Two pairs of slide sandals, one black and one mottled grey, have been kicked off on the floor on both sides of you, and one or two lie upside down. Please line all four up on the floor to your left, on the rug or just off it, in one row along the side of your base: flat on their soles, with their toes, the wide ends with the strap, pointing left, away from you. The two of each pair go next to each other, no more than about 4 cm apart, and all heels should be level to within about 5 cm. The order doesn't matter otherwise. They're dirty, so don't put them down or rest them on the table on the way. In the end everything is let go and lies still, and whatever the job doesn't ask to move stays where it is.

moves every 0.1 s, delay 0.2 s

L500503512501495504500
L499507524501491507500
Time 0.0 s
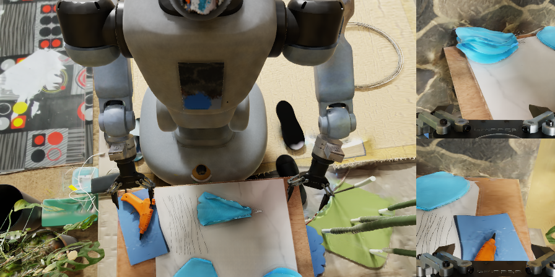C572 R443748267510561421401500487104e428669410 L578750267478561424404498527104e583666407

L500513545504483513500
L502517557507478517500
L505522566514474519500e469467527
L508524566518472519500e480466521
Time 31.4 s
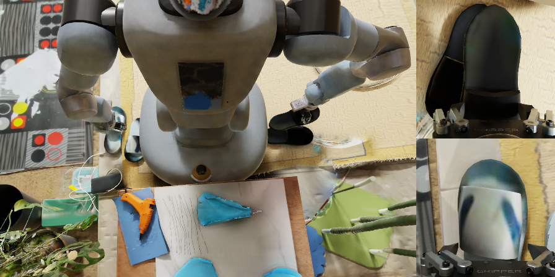C572 R384858376488598517599513500096e405696346 L608832385503600508473494596072e618669364

R498501502 L498529515499511500490
R496500501 L506528503499503498490
R498500501500500501460 L509516498
R500500502500500500460 L508505498
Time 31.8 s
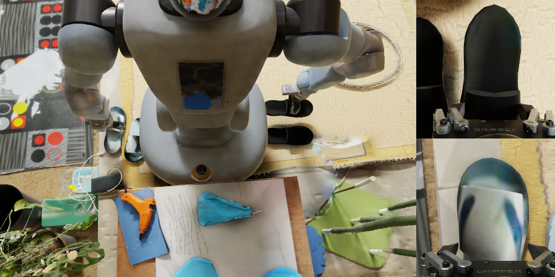C572 R383859376492599514600508500096e408698349 L604840398503600508498493600072e609677369

R499500502500500500460 L506500500
R503497501500500500460 L504500500
R503497501500500500460 L503500499
R504499501501500499460e506503503
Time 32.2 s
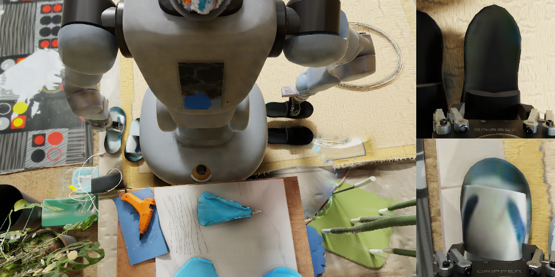C572 R382859376491599514600509500076e408697349 L605843398504600507498493600072e605681369

R502501500e512505505
Re511505505
Re510504505
Re510504505
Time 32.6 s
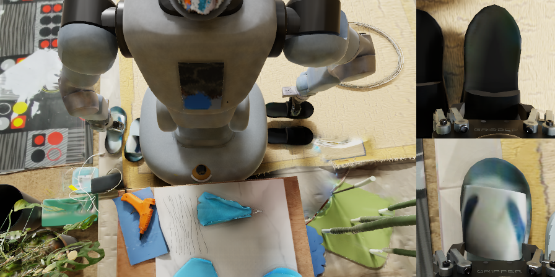C572 R383858376491599515600509500076e406697348 L606843397505600507498493600072e605681369

Re510504505
Re510504504
R500488501 L501511500
R500477501 L501522500499500498490
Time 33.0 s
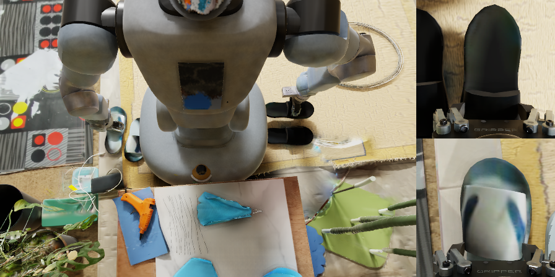C572 R383858376492599515600509500076e402694347 L606843397505600507498493600072e603682369

R505460498498503500490 L501526499498500497490
R515451496497505499490 L502524499498500497490
R523443488494513499490 L508517500499500497490
R526441478490519501490 L509512499499500497490
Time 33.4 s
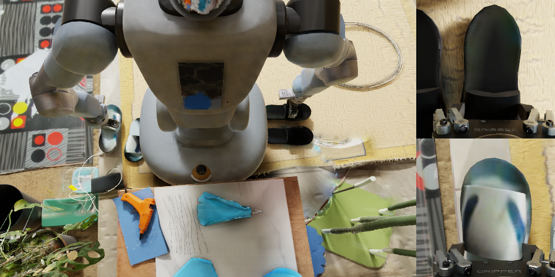C572 R379844375488599512599512497076e386682342 L604852397506600505497495600072e593689369

R529441470489520502490 L507506500499500498532
R529442469490518502490e471455505 L504503500500500499532
R528444464491516502490e476458505 L503488500500500499528
R526444466493514502490 L500475499500500500511
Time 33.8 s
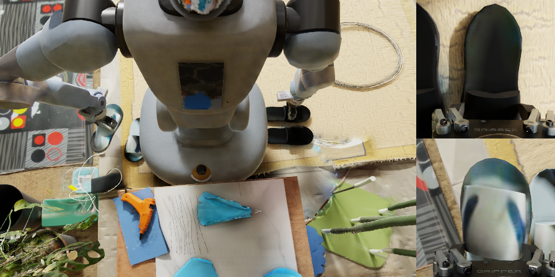C572 R385821364484599501594515470076e370663340 L606855397508600504497496600092e587692369

R527445465494512502490 L491456496498492502500
R527446461495511501490 L479447490496484503500
R530448458496509500490 L471450473493471503500
R529449457496508501490 L469457461491462503500
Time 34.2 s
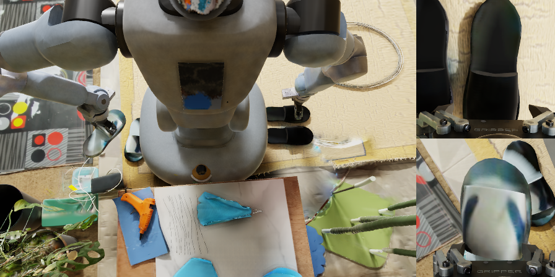C572 R392799350479598496586517453076e363649340 L609840395511599503488499599103e605679370

R533450457496506500490e494479502 L467459448490459505500
R534451456497505499490e495482503 L471456446491458505500e520460515
R535453458498505498490 L473454442491460507500e517461513
R536455458497504498490 L471453441490462509500
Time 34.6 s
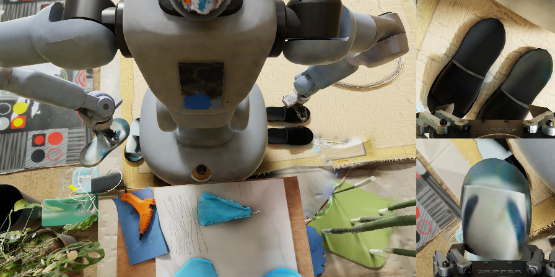C572 R402779334476597494581517444076e360639339 L600823377507600496436508577103e619661373

R538457453496502497490 L474452440490465509500
R539458453497502496490 L472452441491467510500
R540461451496502494490 L469452442491469512500
R543464449495501493490 L469453443491470513500
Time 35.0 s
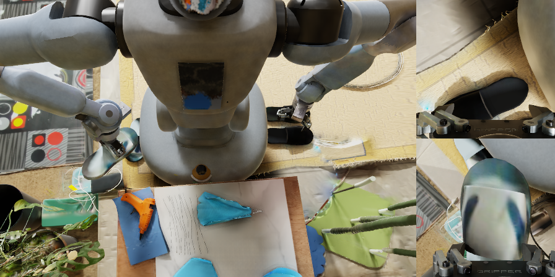C572 R415762318478597493578514439076e360637337 L589805355500599486406504533103e625648375

R543468450495500493490 L465454445492471513500
R545471449494500492490e507525492 L463455445493472513500e500486509
R547475450493501491490e510530490 L460456445493473514500e496491515
R549478453493503491490 L461457445493472514500
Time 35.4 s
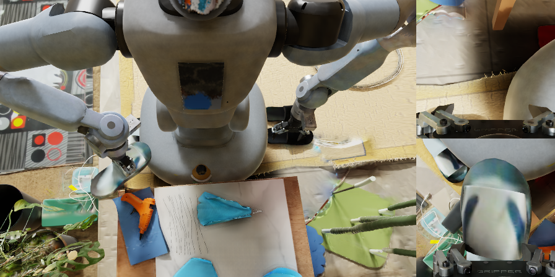C572 R429751301486598489578504438076e361642334 L578789336491597475401490496103e628640374

R551481456493503490490 L461457446494473515500
R553482455492504490490 L461456445494473516500
R552484459492505490490 L464455445494474516500
R556485460492506488490 L464454445494474517500
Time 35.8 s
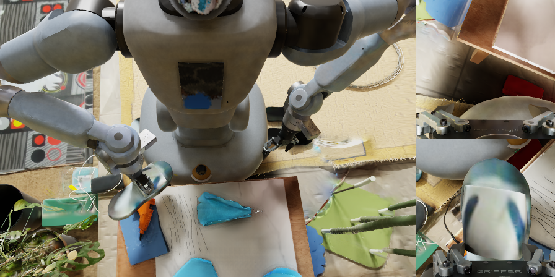C572 R449743283498598480575488435076e367655328 L562772315484592463414469460103e625640380

R556486463493507488490 L466453442494474518500e473527527
R557486464493508488490 L466452441494474518500e467535527
R557486466493509487490 L468451442495475519500
R557486467494510486490e540539495 L469449442495475521500
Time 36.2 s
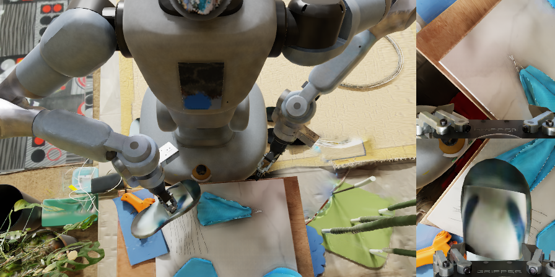C572 R475737267513594468564468431076e380672319 L546753292478584450448446434103e615650390

R558486467495511485490e545542502 L472447442495475521500
R558487470496512484490 L471447444495476521500
R551488473497511485490 L473450450495479520500
R545489475497510486490e547532515 L475455457497481518500e450548491
